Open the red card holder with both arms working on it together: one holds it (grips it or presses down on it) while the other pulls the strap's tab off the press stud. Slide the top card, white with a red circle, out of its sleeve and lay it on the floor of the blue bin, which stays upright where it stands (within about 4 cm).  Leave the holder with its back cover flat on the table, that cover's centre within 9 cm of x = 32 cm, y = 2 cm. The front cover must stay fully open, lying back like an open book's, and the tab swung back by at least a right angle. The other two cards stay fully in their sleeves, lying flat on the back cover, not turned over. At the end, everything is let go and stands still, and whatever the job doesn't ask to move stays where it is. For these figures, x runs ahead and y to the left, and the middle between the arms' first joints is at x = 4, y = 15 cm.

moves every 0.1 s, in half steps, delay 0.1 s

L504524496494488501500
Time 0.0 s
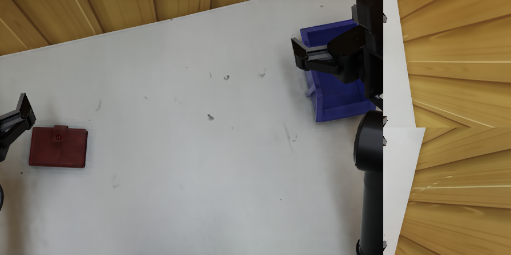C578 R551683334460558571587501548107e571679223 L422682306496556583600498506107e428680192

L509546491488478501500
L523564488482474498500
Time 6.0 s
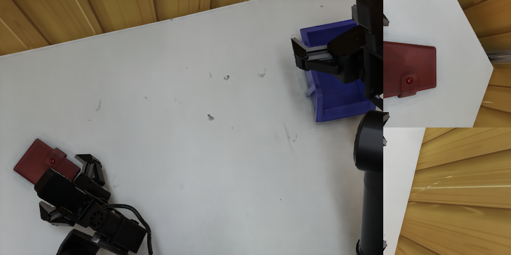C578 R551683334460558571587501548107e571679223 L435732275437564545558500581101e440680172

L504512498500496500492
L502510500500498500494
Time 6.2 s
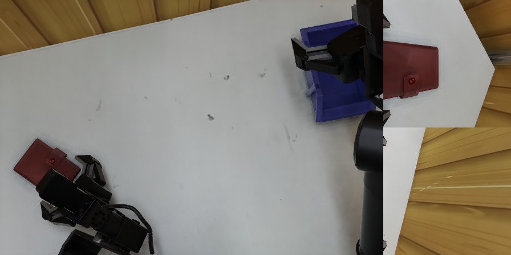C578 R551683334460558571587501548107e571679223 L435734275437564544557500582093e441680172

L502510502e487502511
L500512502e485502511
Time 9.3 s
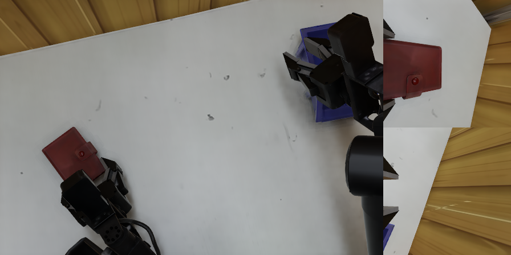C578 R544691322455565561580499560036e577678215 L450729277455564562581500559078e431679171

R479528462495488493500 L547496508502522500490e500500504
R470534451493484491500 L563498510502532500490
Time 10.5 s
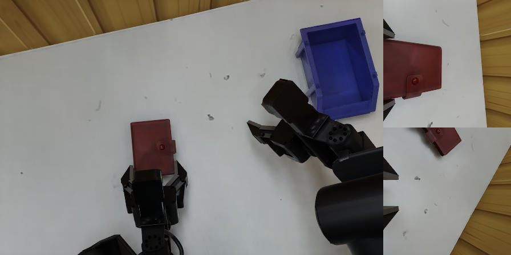C578 R530708298452579539560497580035e587673205 L484729281496564577600499506078e427679180

R474530472495486493500 L546498506502522502490
R464542471493484491500 L564500508500532502490
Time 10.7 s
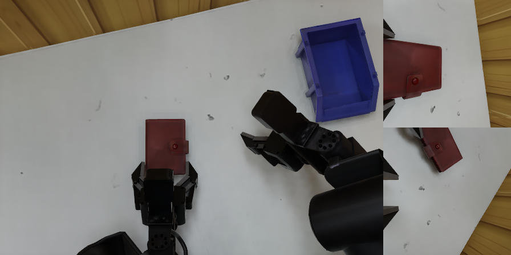C578 R527711294452581535556497583035e589672205 L489729282502564577600499498078e426680183

R472532479495488493500 L547496508502522500490
R471530487495488493500 L539502508502520500490
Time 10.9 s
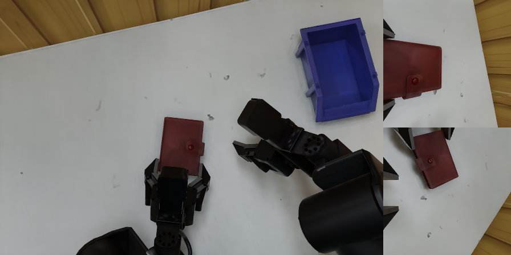C578 R524715291453583530551498586035e589672207 L495729282510564576599500487078e426680186

R469534491495486491500 L546510504500524500490
R469534491495486493500 L541506508502522500490
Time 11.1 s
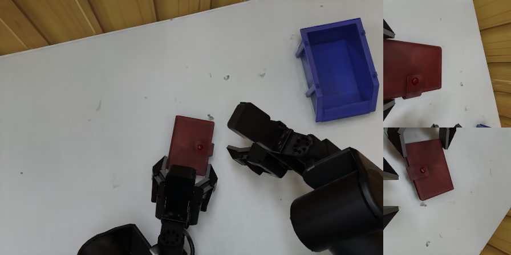C578 R521718290453584527548498588035e589672210 L500730283516564575598499479078e426680188

R484518495498494496500 L522502506502512500490
R486514499498496496500 L510508503500508502490
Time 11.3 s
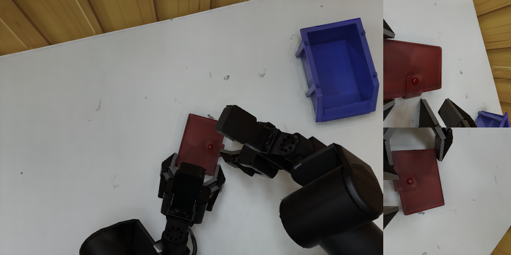C578 R518721289454586524544499590035e589673213 L504730283521564574596499473078e426680191

R482518500498494496500 L510514501500508500490
R482518502498492498500 L510514501500508500490
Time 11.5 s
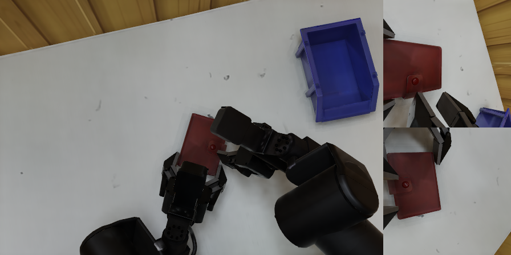C578 R517722289455587522543499590035e588673214 L505731283523564573595499470078e426680192

R486514501498494498500 L508512501502508500490
R490510501 L506508503502506500490
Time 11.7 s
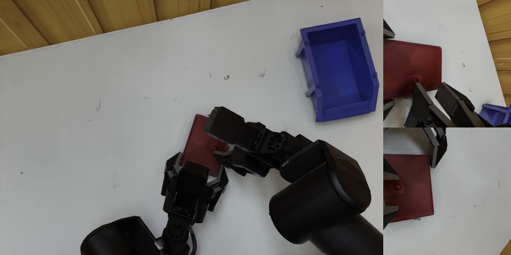C578 R515724289455587521541499591035e587674216 L506733283526564573595499467078e426680193

R492510499498496498500 L504508502
R492510501 L506506503500504500490
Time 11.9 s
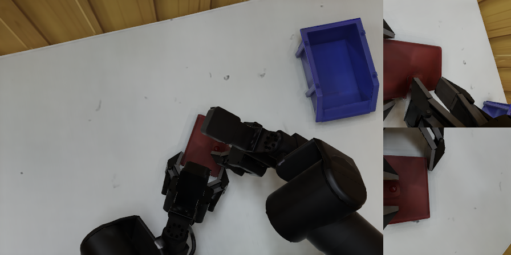C578 R514725289455587520539499592035e587674217 L506734283527564572594500466078e426680193

R490508501498496498500 L508504501500506500490
R490508501 L504506502
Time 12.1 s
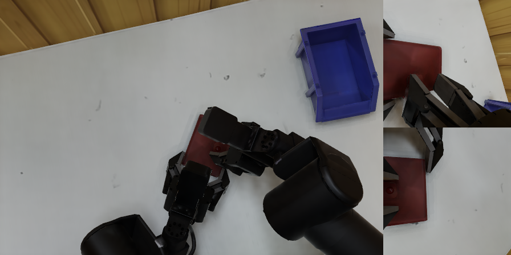C578 R513726289456588518538500593035e586674218 L507735284528564572593499464078e426680194

R494506501e488506499 L502506500
R496504500
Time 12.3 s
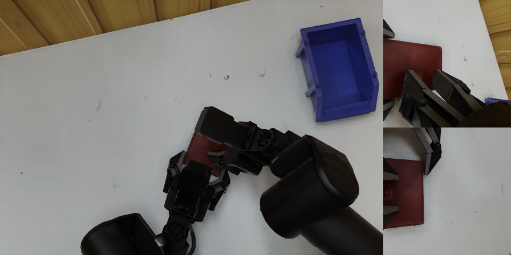C578 R512727289456588518538500593035e586674219 L507735284529564572593499463078e426680194

R496502498
hold
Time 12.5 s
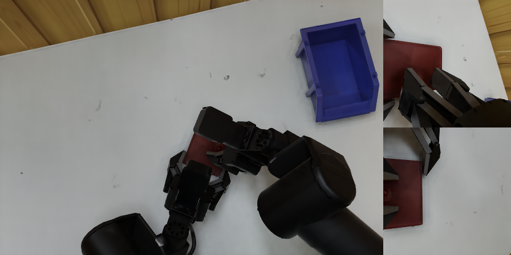C578 R512727289456588518538500593035e585675218 L507735284529564572593499463078e426680194

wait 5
R500504500500498500500
R498510502
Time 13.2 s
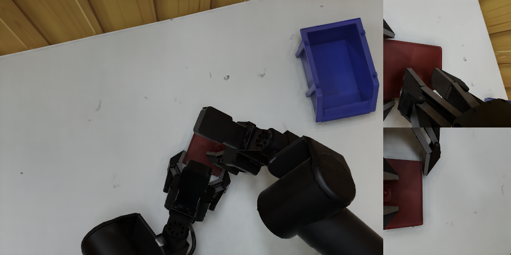C578 R512727289456588518537500593035e585675218 L507735284529564572593499463078e426680194

R500512500
R500512500
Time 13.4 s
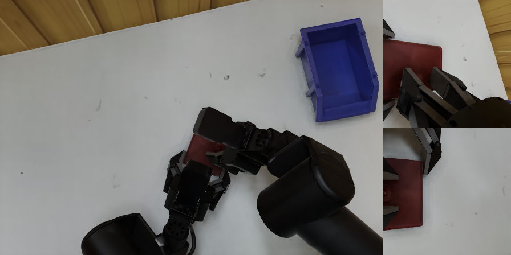C578 R512729289456588517537500593035e585675218 L507735284529564572593499463078e426680194

R500510500
R500510500
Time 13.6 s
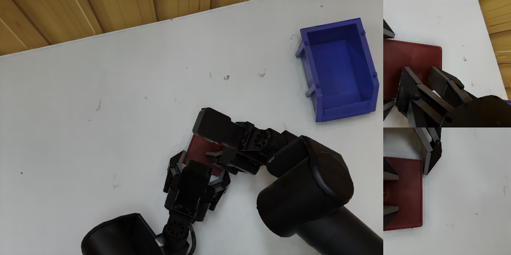C578 R512729289456588517536500593035e585675218 L507735284529564572593499463078e426680194

R500508500
R502508498
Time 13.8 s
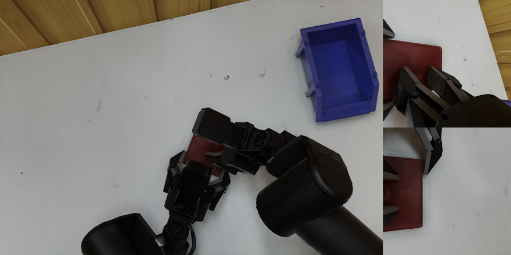C578 R511730289456588517536500593035e584675218 L507735284529564572593499463078e426680194

R502508498
R502508500
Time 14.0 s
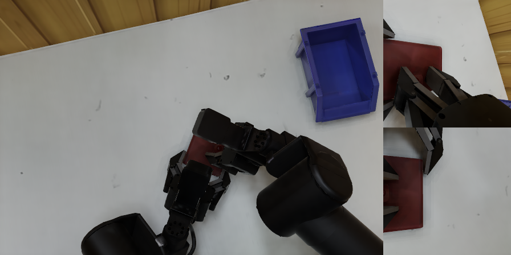C578 R511731289456588517536500593035e584675217 L507735284529564572593500463078e426680194

R500500500
hold
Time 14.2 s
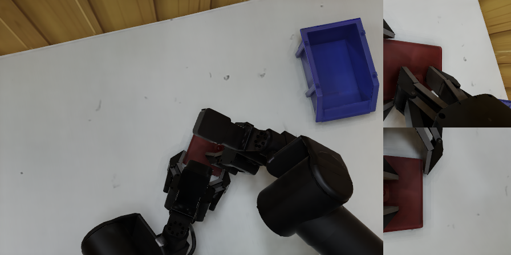C578 R511731289456588517536500593036e584675217 L507735284529564572593500463078e426680194

hold
hold
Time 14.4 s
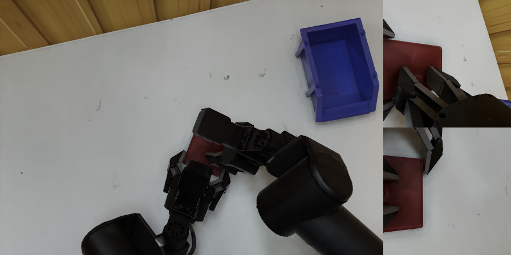C578 R511731289456588517537500593036e584675217 L507735284529564572593500463078e426680194

R500500500500500500481
R500500500500500500481
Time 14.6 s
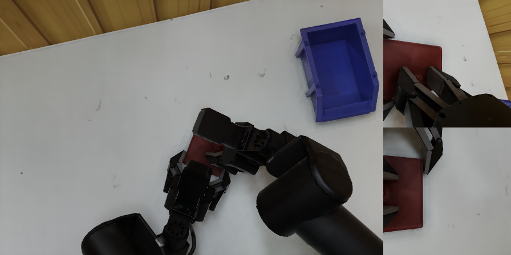C578 R511730289456588517536500593030e584675217 L507735284529564572593500463078e426680194

R502496500507500515487
R504494498511500529492
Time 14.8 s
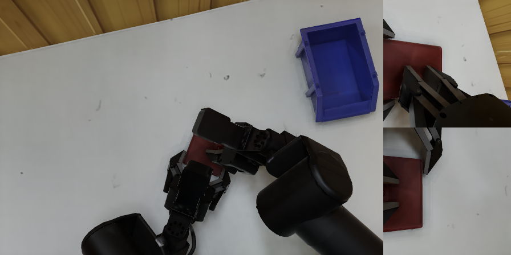C578 R511730290452586519536499593025e585675214 L507735284528563572593500464078e426680194

R509492495513500535492 L502502496
R509492495513502535492 L502502496
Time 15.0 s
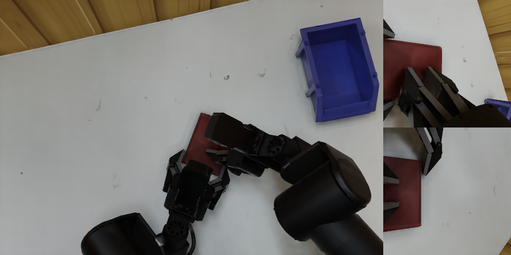C578 R511729289441578523536499593025e586673207 L507735284528563572593500464078e426680194

R509492495513502535490 L502502496
R510492495513500535490 L502502496
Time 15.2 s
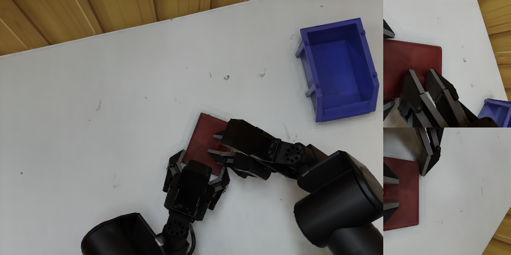C578 R512728289434571526536499593025e587672202 L507735284528563572593500464078e426680194

R510492495513500535490 L502502496
R510492495513502535490 L502502496
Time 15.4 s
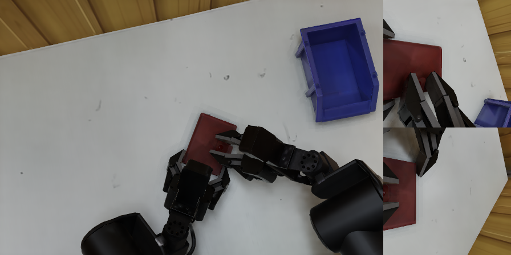C578 R513728289425560529536499593025e588671197 L507735284528563572593500464078e426680194

R510494495511502535490
R509494495513500535490
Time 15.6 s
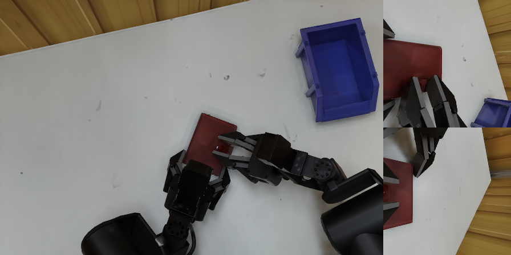C578 R514727288417545533537500593025e587671195 L507735284529563572593500463078e426680194

R504494496508500521514
R502496500502500504513
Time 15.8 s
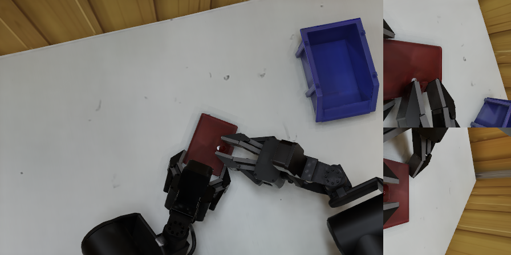C578 R514726288414538534537499593026e586671195 L507735284529563572593500463078e426680194

R500496500500500500510e512496505
Re512496505
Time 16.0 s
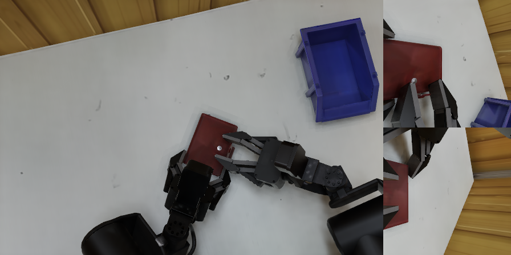C578 R514726288414537535537500593035e586671195 L507735284529563572593500463078e426680194

hold
hold
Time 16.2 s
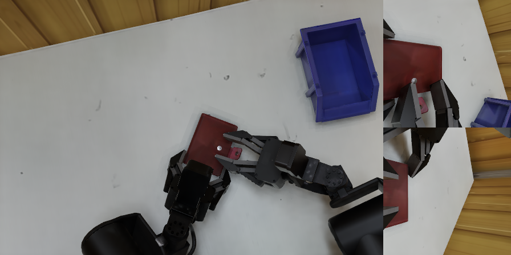C578 R514726288414537534537499593037e587670195 L507735284529563572593500463078e426680194

hold
hold
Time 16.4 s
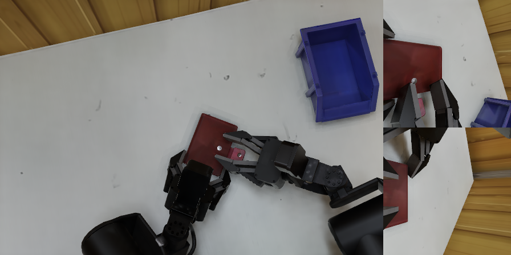C578 R514726288414537534537499593037e587670195 L507735284529563572593500463078e426680194

hold
hold
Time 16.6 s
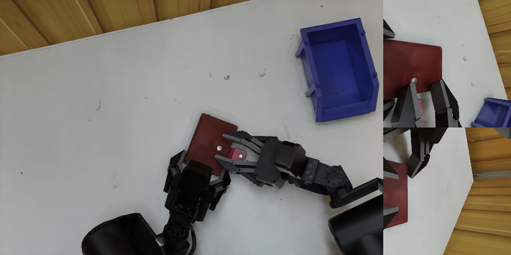C578 R514726288414537534537500593037e587670195 L507735284529563572593500463078e426680194

hold
hold
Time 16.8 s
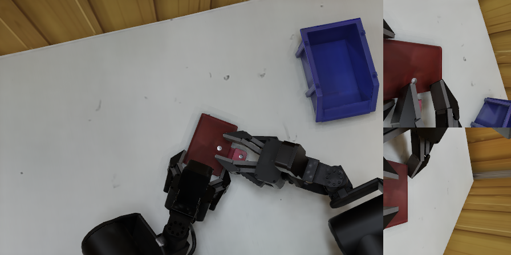C578 R514726288414537534537500593037e587670195 L507735284529563572593500463078e426680194

hold
R508498503493500485463 L500500500500502500517
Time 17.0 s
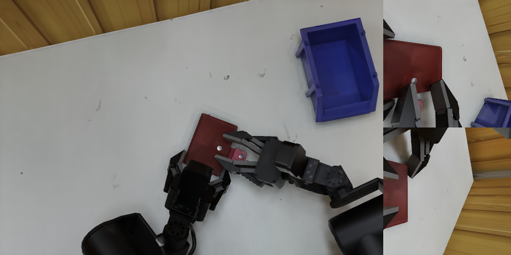C578 R514726288414537534537500593037e588670195 L507735284529563572593500463078e426680194

R514496505487500471463 L500500500500502500517
R515486507489498467476 L499492508507500513513
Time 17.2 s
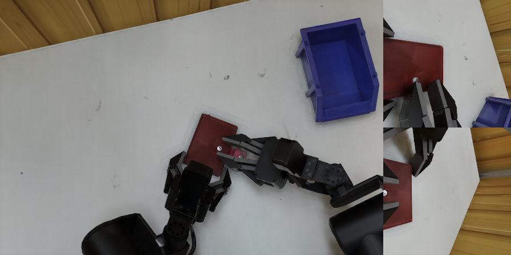C578 R515727288417545533537501593015e589669195 L507736283529564571593500463086e426680194

R515486507489498467495 L498482518512500525500
R514486505489498465500 L505476514513500529500
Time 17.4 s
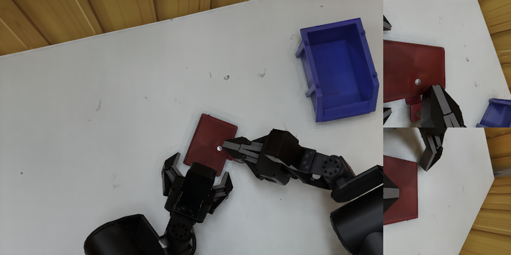C578 R518726289423557530537501593000e592668196 L507736284524564573593507463094e427680195

R509484507489498467500 L503476510515500529500
R509484509489498467500 L507478507514502527500
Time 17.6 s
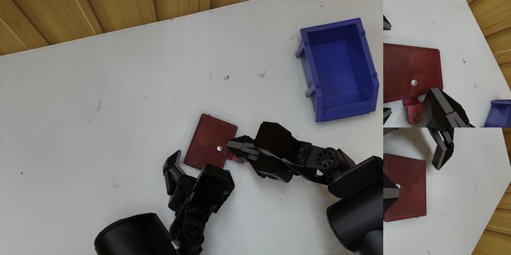C578 R520726289432568526537501593000e594668200 L506734285516563576591519464094e429680197

R509484509489498467500 L505478507513500529500
R507482509489496469500 L505480507513500529500
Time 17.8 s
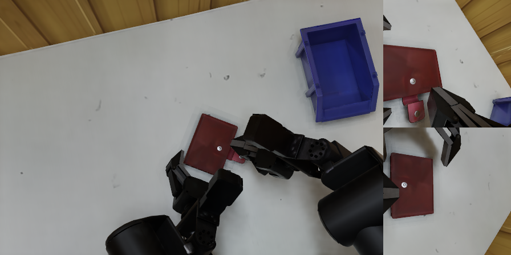C578 R522725289442578522537501593000e595668206 L507732285509562578588531465094e432681199

R507484511489496467500 L508480505514502527500
R503488510496498482500 L497486508509500517500
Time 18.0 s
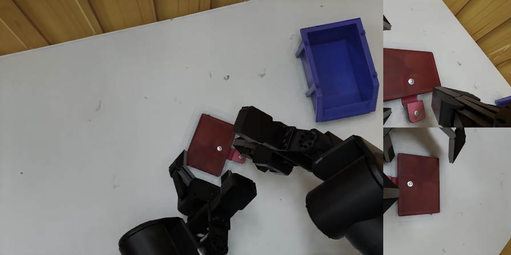C578 R524724289452586518537502593000e596668213 L507731284503559581584542467094e435681200

R493490509 L491494511
L489484513
